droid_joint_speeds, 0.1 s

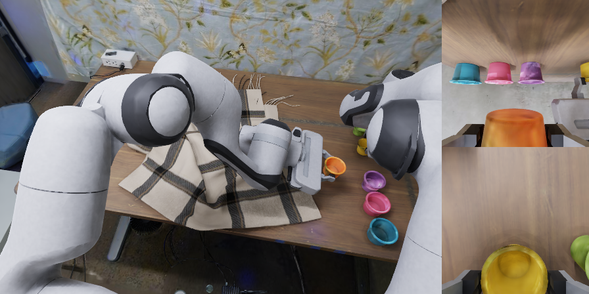R joints -4 46 -9 -95 6 140 -55, 661 -397 47, -2 -5 -100, 100 -9 -1, 54. L joints -3 52 -37 -103 -90 137 17, 491 -245 109, -8 -97 -22, 100 -8 0, 51. Camera -6 -2 807, 60 10 -80, 17 -99 0

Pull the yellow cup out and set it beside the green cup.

[0.02, 0.00, -0.03, 0.01, -0.01, -0.03, 0.05, 0.14, 0.00, 0.00, 0.00, 0.00, 0.00, 0.00, 0.00, 0.39]
